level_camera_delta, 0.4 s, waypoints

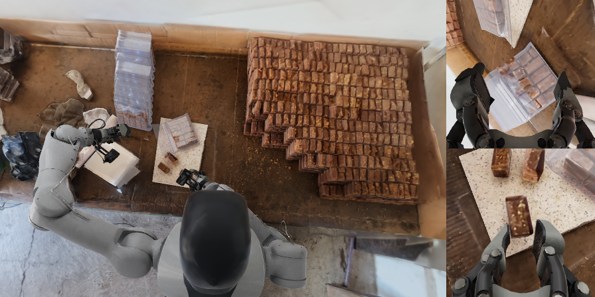R -157 1230 167, -61 64 46, 54 -8 84, 32. L -448 1149 339, 64 72 26, -67 70 -27, 86. Camera 1290, 0 97 23, 100 0 0

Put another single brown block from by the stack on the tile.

R451515493501494500468 L500500500500500500501
